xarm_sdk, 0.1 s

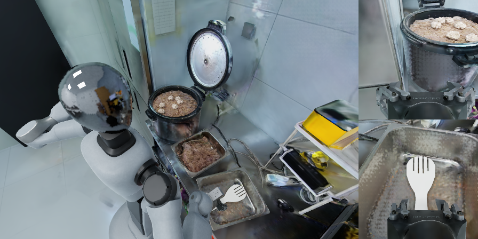R 276 -387 44, 57 -22 -79, -36 -93 0, 59. L 302 450 258, 73 -32 -60, -40 -91 0, 102. Camera -105 -402 1019, 50 47 -73, 68 -73 0
right.set_servo_cartesian([275.9, -387.0, 44.3, 179.8, -37.9, -20.9])
right.set_gripper_position(497)
left.set_servo_cartesian([302.1, 450.0, 258.0, -179.9, -53.4, -23.9])
left.set_gripper_position(850)

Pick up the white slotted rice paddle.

right.set_servo_cartesian([276.9, -388.1, 40.6, 180.1, -37.5, -21.1])
right.set_gripper_position(489)
